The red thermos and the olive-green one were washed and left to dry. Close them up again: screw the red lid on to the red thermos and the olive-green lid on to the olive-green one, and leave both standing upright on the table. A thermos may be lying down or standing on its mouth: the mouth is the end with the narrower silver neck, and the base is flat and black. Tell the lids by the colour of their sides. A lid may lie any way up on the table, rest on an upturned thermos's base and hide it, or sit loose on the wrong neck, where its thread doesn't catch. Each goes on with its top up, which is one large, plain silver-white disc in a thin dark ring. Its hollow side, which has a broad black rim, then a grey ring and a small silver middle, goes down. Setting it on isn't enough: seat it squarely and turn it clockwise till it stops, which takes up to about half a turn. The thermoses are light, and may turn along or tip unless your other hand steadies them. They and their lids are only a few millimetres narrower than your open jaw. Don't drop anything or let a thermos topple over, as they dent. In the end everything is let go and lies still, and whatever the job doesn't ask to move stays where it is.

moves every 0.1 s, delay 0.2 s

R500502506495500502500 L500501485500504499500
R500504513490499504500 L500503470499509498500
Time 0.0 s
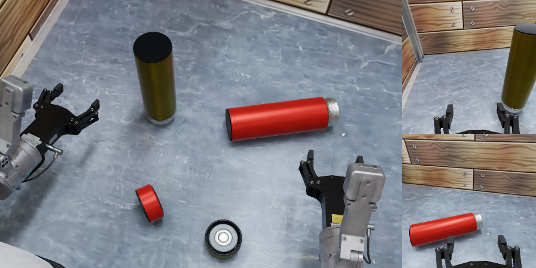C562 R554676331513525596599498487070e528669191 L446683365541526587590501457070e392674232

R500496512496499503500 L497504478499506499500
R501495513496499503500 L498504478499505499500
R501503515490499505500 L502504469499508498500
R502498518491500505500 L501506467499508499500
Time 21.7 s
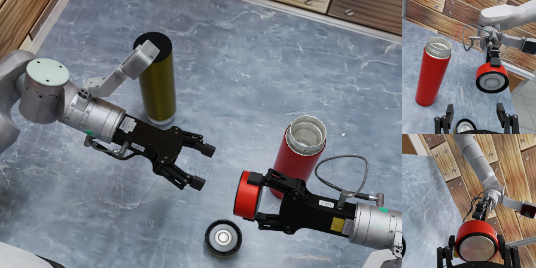C562 R517660308405513528498407535067e591613224 L505667322591526468480461410069e386661291

R520482505510494487490 L524515507510493496500
R523478512513494485490 L525517503510492497500
R521479514512493485490 L522516502510492497500
R517481515511492486490e498461522 L519514500510491496500
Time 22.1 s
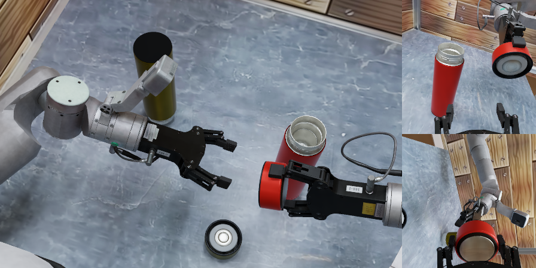C562 R525654310406525524480405522067e592607223 L514672325594526480487474404069e391665289

R516481517511491484490 L518514499510490496500
R513481519511490483490 L516513498509489497500
R511485517510490484490 L514512498508489497500
R509488517509490484490 L512510497507488496500
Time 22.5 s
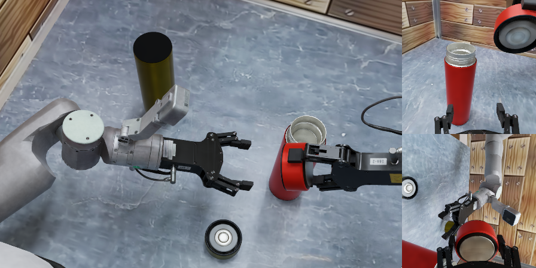C562 R532649314411542517458409505067e591596229 L521678328597523499501490400069e393669282

R508491516507491484490 L512510497505487496500
R506493515507491484490 L511508497503487495500
R506495515507490483490 L511506498503486494500
R504496515507491484490e485473519 L510504498501486493500
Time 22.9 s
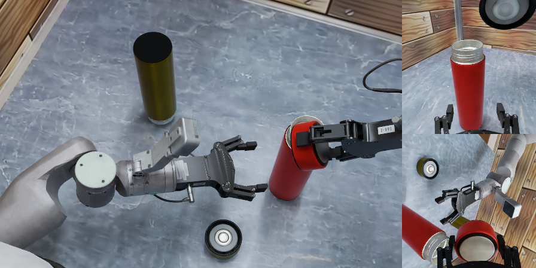C562 R536646320421560511439422488067e587587238 L526682329596517520521501402069e396674273

R502495514506491484490e483470518 L509504497499487493500
R505498512506491482490 L505503498499493496500
R503498513506491482490 L503502496
R503501511505491482490
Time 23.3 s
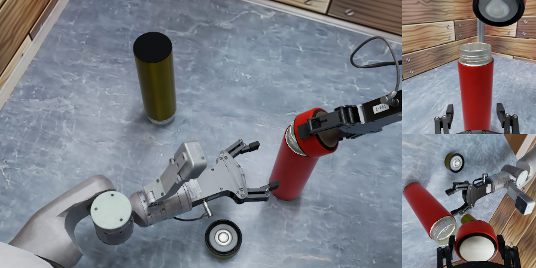C562 R539645326439579508423443471067e582577245 L529683330592508539539500408069e400677263

R501502510505491483490
R501504508506492483490e485480508
R500505507505492482490e484480507
R501504505505492481490
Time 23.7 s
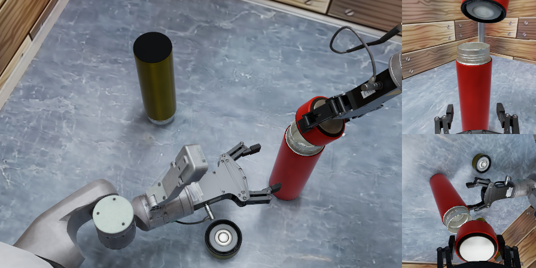C562 R541646330457590508416464459067e577572249 L529683330592508539539500408069e401678262

R499505504505493482490
R498504501504494486490
R497503500503495489490
R498505500502497492490e491490503
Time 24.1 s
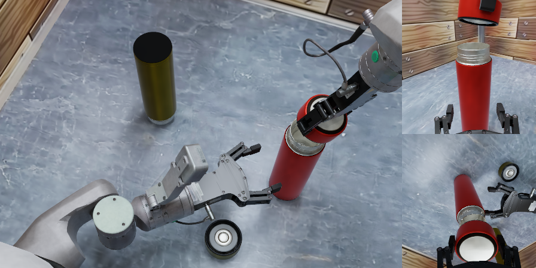C562 R542649332481597512414489450067e573566251 L529683329592508539539500408069e401678262

R497506500501497495490e491490503
R500504500501498496490
R500504500
R499506500
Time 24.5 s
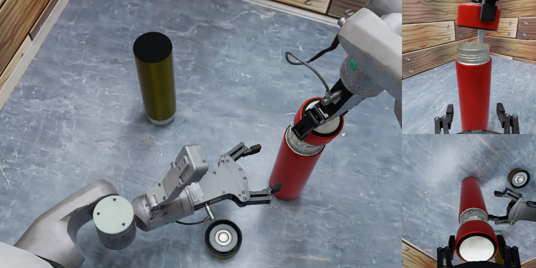C562 R542651332490599514416499446067e570564252 L529683329592508539539500408069e401678262

R500507500
R500505499
R500503499
hold
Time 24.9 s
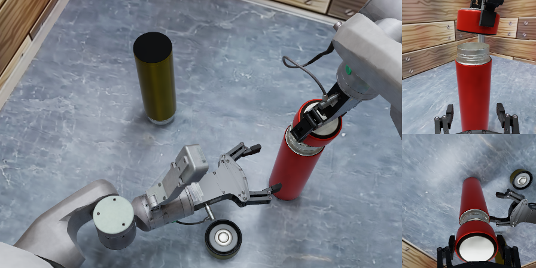C562 R542652332491599514416500445067e570564252 L529683329592508539539500408069e401678262

hold
hold
L509502504
L517504507
L519502508
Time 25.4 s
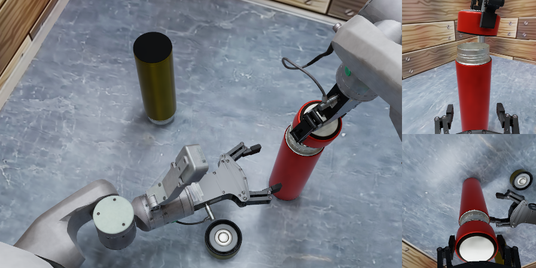C562 R542653332491599514416500445067e570564252 L530684330592508539539500408069e402678263

L518501508
L516500507
L513500506
L509500504e504497512
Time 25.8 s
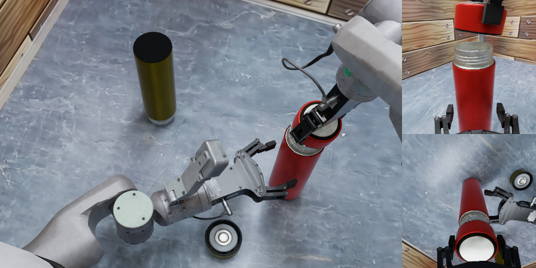C562 R542653332491599514416500445066e570564252 L537685332592508539539499408069e408678266

L507500504e502497513
L506500504
L506500504
L505499502
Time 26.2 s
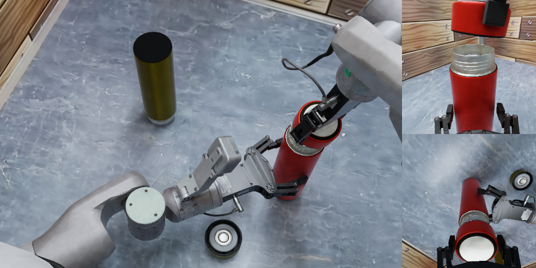C562 R542653332491599514416500445066e570564252 L541685334592508539539500408069e411677269

L505499502
L506500503e502497511
L506499503e501496512
L502500502
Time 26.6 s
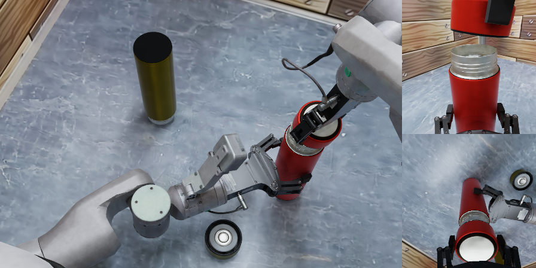C562 R542653332491599514416500445066e570564252 L543685335592508539540499408069e413676271

hold
L499501502500500501460
L499501502500500501460
L499500501500500500460
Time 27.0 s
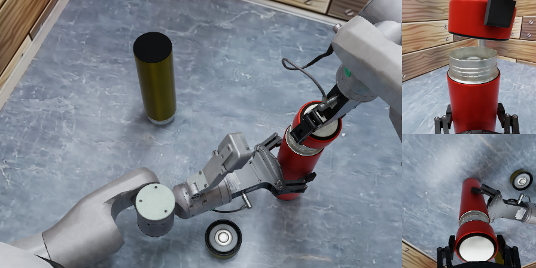C562 R542653332491599514416500445066e570564252 L544685335592508539539500408067e413676273

L499500500500500500460
L500500500500500500460
hold
hold
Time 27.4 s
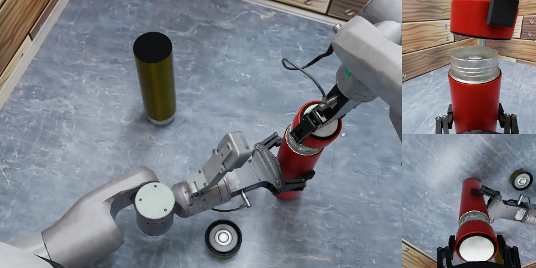C562 R542653332491599514416500445066e570564252 L544685336592508539539500408066e413676273

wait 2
R500502501
R499504502501500501490
R499506501
R499507500
R498505502
R498503503
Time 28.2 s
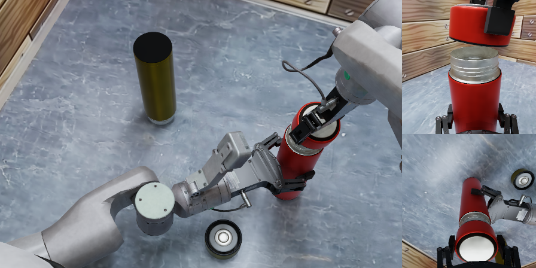C562 R542655333490598515416500445066e571565252 L544685336592508539539500408066e413676273

R497501505
R496501505
R497502504
R499502502
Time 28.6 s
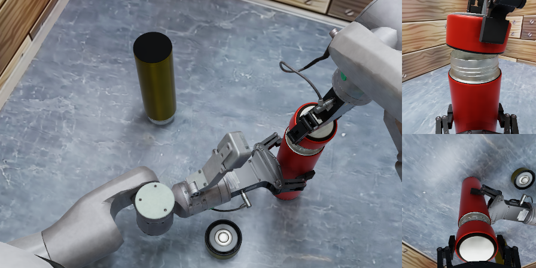C562 R541656333490598515416500445066e570566253 L544685336592508539539500408066e413676273

R499502502499500498490
R499504502496500497490
R499507502494499496490
R500509501493499495490
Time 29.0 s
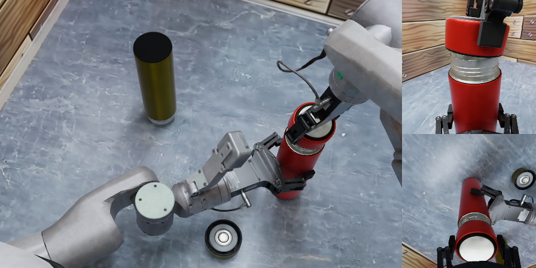C562 R540657334492599512416500446067e568566256 L544685336592508540540500408066e413676273

R500508500492500494490
R500507500493500494490
R500506501496500497490
R500505500
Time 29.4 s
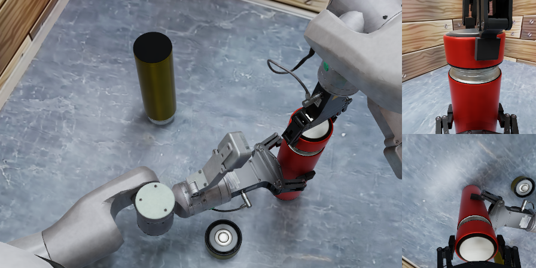C562 R540660334498600503416500445067e563566262 L544685335592508539539500408066e413676273

R500504501
R500504501
R500504501
R500504501
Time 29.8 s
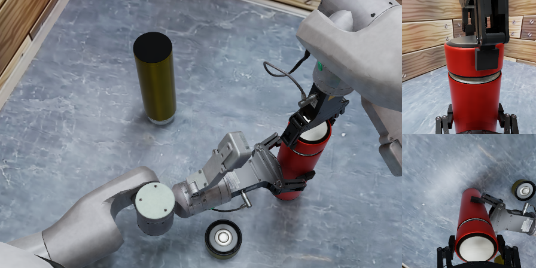C562 R540662334499600501416500445067e561566264 L544685335592508539539500408066e413676273

R500503501e496498502
R500503501e496498502
R500505500
R500506500
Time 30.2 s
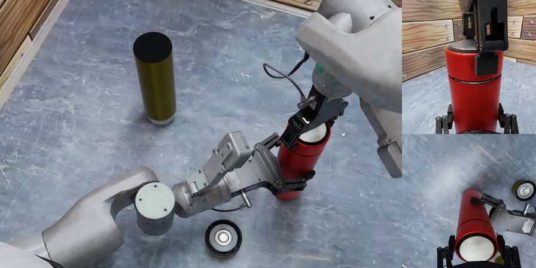C562 R540663334499600501416500446067e561567264 L544685336592508539540500408066e413676273

R500500500
hold
hold
hold
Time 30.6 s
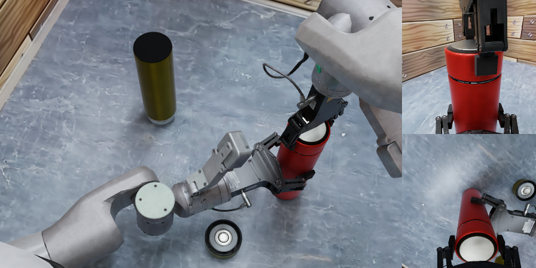C562 R540663334499600501416500446067e561566265 L544685336592508539540500408066e413676273

R500501500500508500490
R500501500500516500490
R500501500500521500490
R500498500500524500490
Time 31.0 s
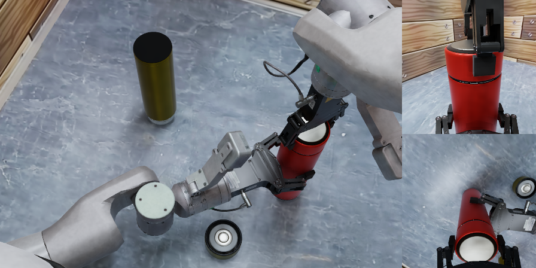C562 R540663334499600501412500453067e560566265 L544685336592508539540500408066e413676273

R500497500500527500490
R500498500500528499490
R501498501500530498490e492493501
R500499501500531498490
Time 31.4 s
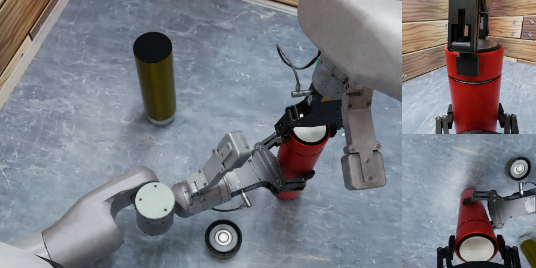C562 R540663334498600501400498496066e556562265 L544685336592508539540500408066e413676273

R500501501500532500490
R500502501500532499490e505503499
R500502501500532499490
R500503501500533500490
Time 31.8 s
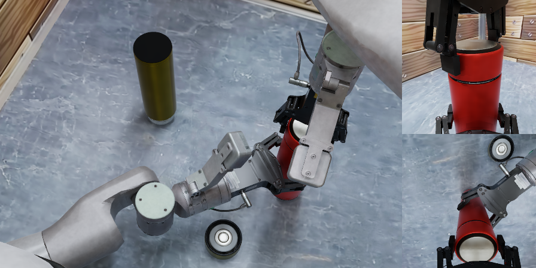C562 R540663334501600501410500543067e555561265 L544685336592508539540500408066e413676273

R501502501500533500490e511509498
R501500501500532499490e517512497
R500502500501533501490
R500502501501533501490
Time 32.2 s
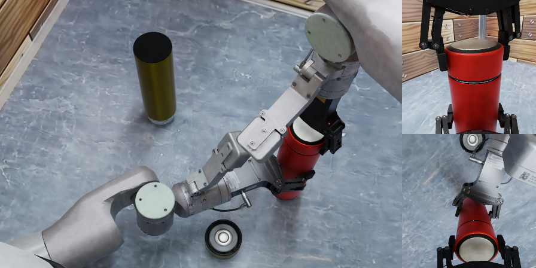C562 R540663334502600501441500581067e557563265 L544685336592508539539500408066e413675273

R500501501500533500490e512512499
R500500500500500500490
R500500500500500500490
R500500500500508499490
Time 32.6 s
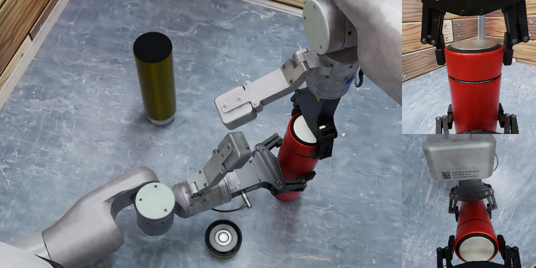C562 R540663334503600501466500594068e560565264 L544685335592508539539500408066e413675273

R500500500500503499490
hold
Re496496500
R500500500500505500490
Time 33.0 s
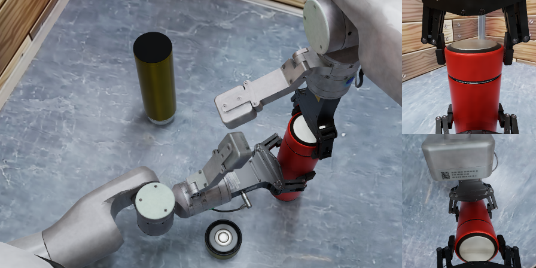C562 R540663334503600501469500595068e561566264 L544685335592508539539500408066e413676273

R500500500500509500490e507508500
R500500501500514500490e510511500
R500500501500518501490
R500500501500511501490
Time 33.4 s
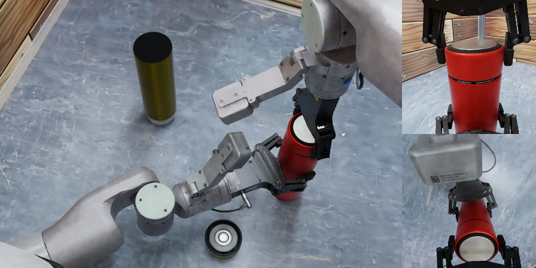C562 R540663334504600500478500598068e561567265 L544685335592508539539500408066e413676273

hold
hold
hold
R500500500500501500514
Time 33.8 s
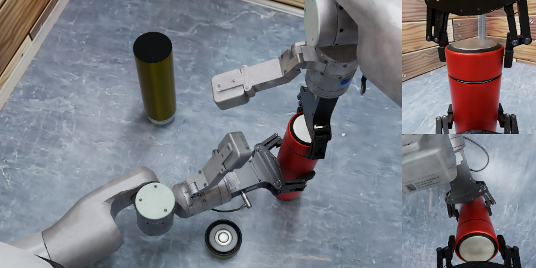C562 R540663334503600500490500599068e562568265 L544685335592508539539500408065e413676273

hold
hold
hold
hold
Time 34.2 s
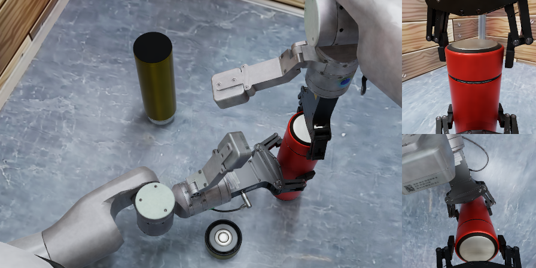C562 R540663334503600500491500600069e562568265 L544685335592508539539500408065e413676273

hold
R499490500 L500500500500500500514
R499481500 L500500500500500500506
R499469501 L500500500500500500505
R498463503
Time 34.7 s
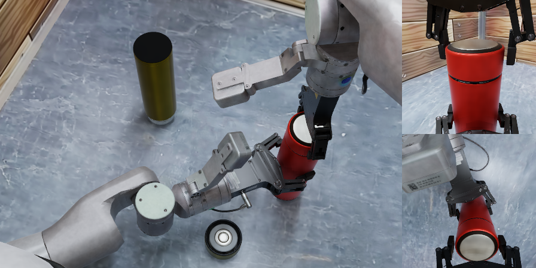C562 R540661334503600499491501600070e562567264 L544685335592508539539500408067e413675273

R498474504e501494494 Le497498507
R499490503e503499497 Le497498507
hold
L492500495
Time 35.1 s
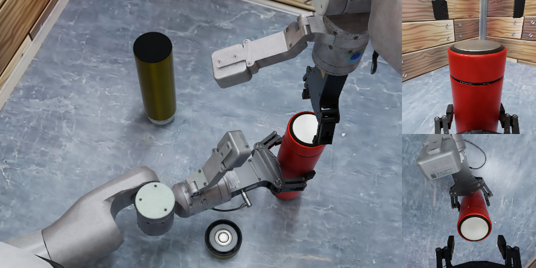C562 R540651334504600500490501600070e561564262 L544685336591508540540499408069e412675274

L484499493
L474499489
L469499486499500501500
L478500490
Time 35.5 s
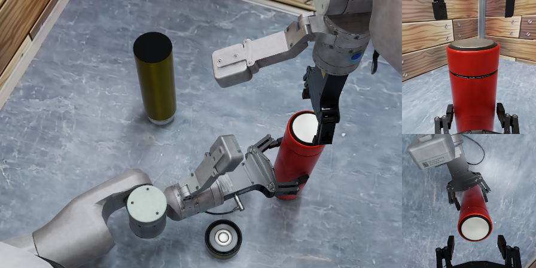C562 R540651334503600500491501600070e562564262 L540685333592508539539500408069e408675273

L480503489498499502500
L475506483497498503500
L475508482497499503500
L476509481497499504500
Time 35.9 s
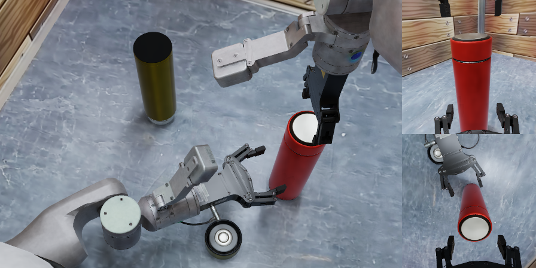C562 R540651335503600500491500600070e562564262 L530686329591511540540500408069e398676269

L474510480496498506500
L483507484497499504500
L485506485497499504500
L481508482496498506500
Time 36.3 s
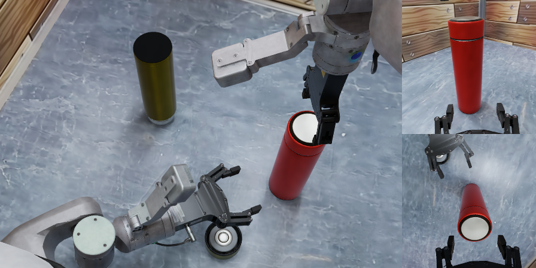C562 R540651335503600500491500600070e562564262 L520689321589519541542499409069e388674263

L480509480495498507500
L482508480495499507500
L485506482495499507500
L486505484495498507500
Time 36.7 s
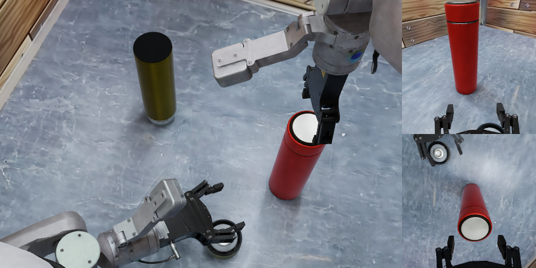C562 R540651334503600500491500600070e562564262 L513693315586529542544498410069e382673259

L488504485495498507500
L489504485495498508500
L491502486495498508500
L493501486495498508500
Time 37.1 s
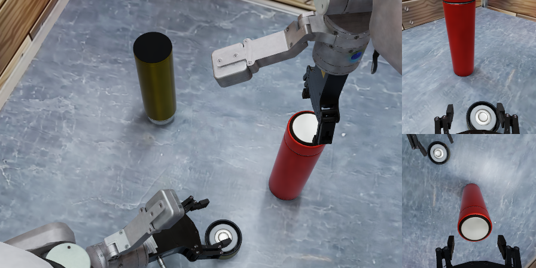C562 R540651334503600500491500600070e562564262 L507696309580542542547498412069e379672256

L494500487495498508500
L496500488495498507500
L499499492496499504500e511505493
L503500494496499505500
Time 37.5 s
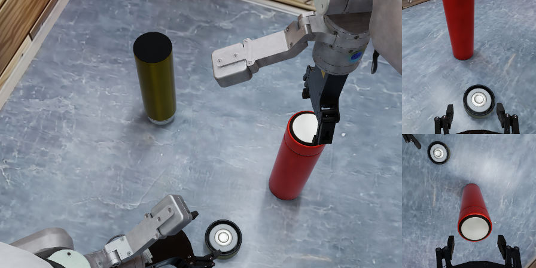C562 R540651334503600500491500600070e562564262 L503698305572556542551499414069e381673253

L503503495496498507500
L505500495497498505500
L506502497496499506500
L507504498495499507500e525507506
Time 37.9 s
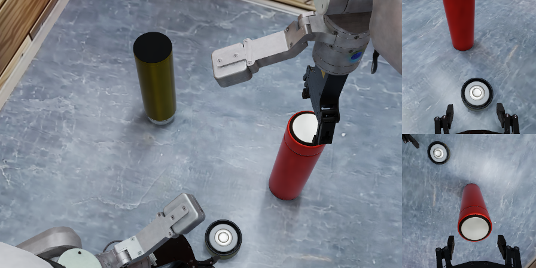C562 R540651334503600500491500600070e562564262 L502699303565564541553500415069e388676250

L507501501497499505500e521505508
L506500500
L504499498
L502500497
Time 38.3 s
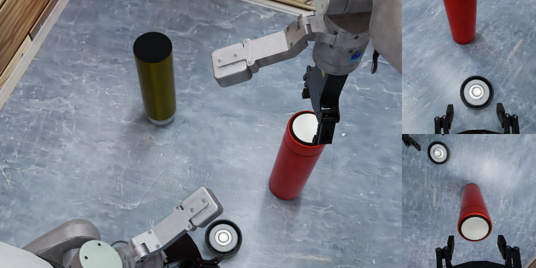C562 R540651334503600500491500600070e562564262 L503701303558572539555500417069e396678251

L502500497
L502499497
L502499497
hold
hold
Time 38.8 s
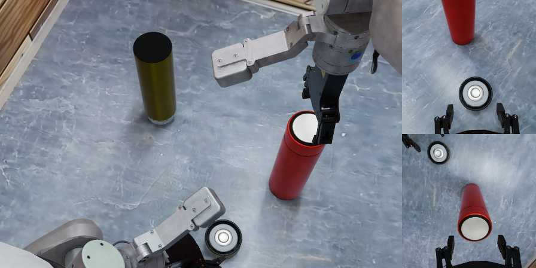C562 R540651334503600500491500600070e562564262 L504701303558572538555500416069e397678251

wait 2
L501507500
L503515501
L503518501
L503515502
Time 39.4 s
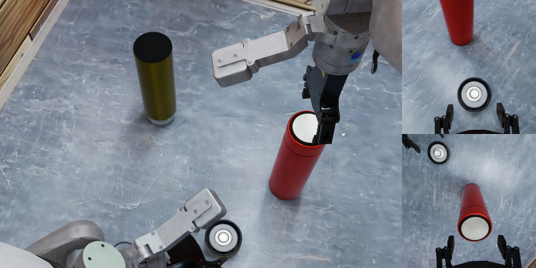C562 R540651334503600500491500600070e562564262 L505702303559571538555500416069e396678252

L505512504
L506512505e501499513
L507509505e502499515
L506509506
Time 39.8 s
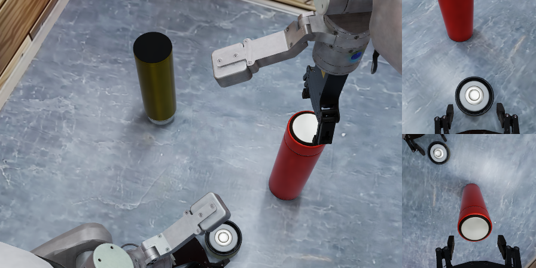C562 R540651334503600500491500600070e562564262 L507708304559572538555499416069e396678254

L508507506
L509505505
L509502505
L509501505
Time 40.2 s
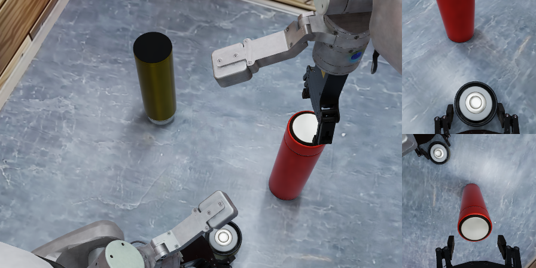C562 R540651334503600500491500600070e562564262 L509711306558572538555500416069e397678258

L506500503e504499509
L503500500e501499508
L500501501500500501460
L500501500500500501460
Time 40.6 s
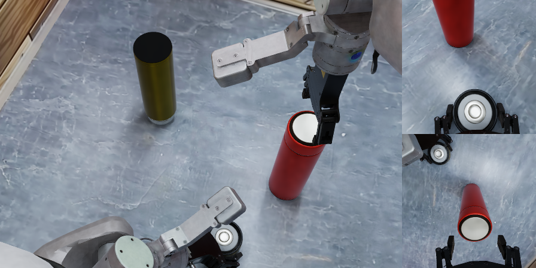C562 R540651334503600500491500600070e562564262 L512711307559572538555499416069e400678260

L500501500500500500460
L500501500500500500460
L499501500500500500460
L499496500
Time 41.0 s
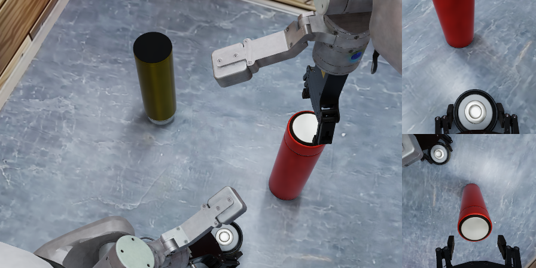C562 R540651334503600500491500600070e562564262 L512711307558572538555500416068e400678261

L500490500
L501484501
L502479501
L502486501
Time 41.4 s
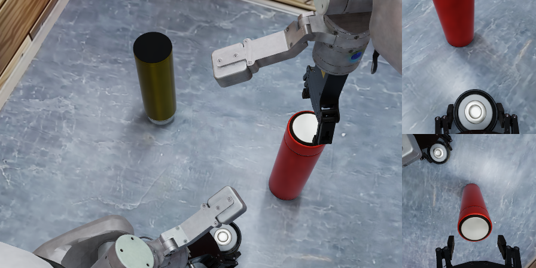C562 R540651334503600500491500600070e562564262 L512709307558573538554500416068e400678261

L502493500e500499506
L501497500e499499506
L500497502
L501497501
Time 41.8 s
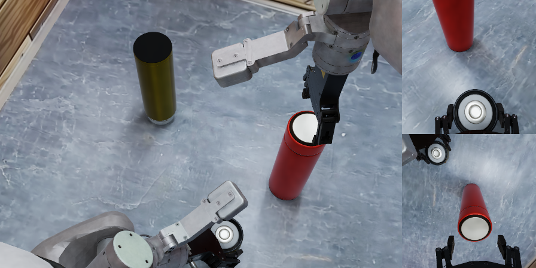C562 R540651334503600500491500600070e562564262 L512706307558572538555500416068e401678261

L501498500
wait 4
R496495495500499506500 L499492501498499495490
R492491491500499512500 L497484502496499491490
R489487488501499516500 L493477505495499487490
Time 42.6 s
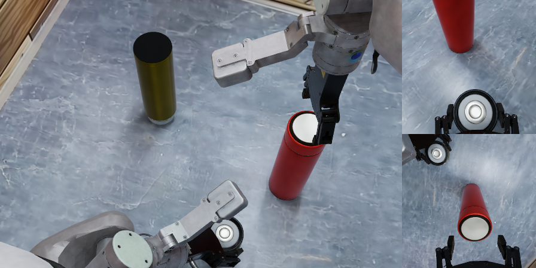C562 R539651334500600499490501599070e564565260 L512704307561570537555497416068e399677261

R486485485501499518500 L492472506494498484490
R484486484501498519500 L490471507493497484490
R482489484502498520500 L490471506493498484490e473492500
R480495485502498520500 L490470507493498483490e473491499
